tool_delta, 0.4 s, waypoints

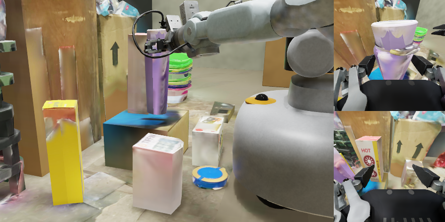R 70 109 1311, -95 27 16, 17 -1 99, 92. L -33 122 1091, -44 27 86, 89 4 45, 80. Camera 529, 0 29 96, 100 0 0

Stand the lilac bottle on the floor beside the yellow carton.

L439372436515501500478
